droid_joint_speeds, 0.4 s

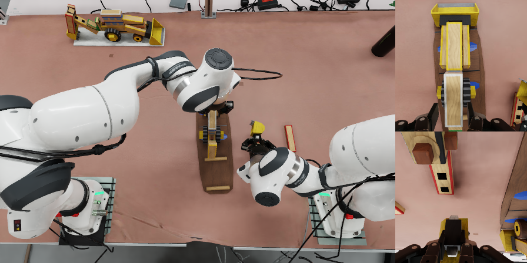R joints 19 5 57 -155 -78 126 -31, 237 -195 101, 73 -10 -67, 12 99 -2, 23. L joints -83 17 25 -109 -9 123 -53, 300 -8 210, -1 0 -100, -2 -100 0, 44. Camera -49 27 1057, 31 3 -95, 0 -100 -3

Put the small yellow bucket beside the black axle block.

[0.00, -0.01, 0.00, 0.00, 0.00, 0.00, 0.00, 1.00, 0.00, 0.00, 0.00, 0.00, 0.00, 0.00, 0.00, 0.50]
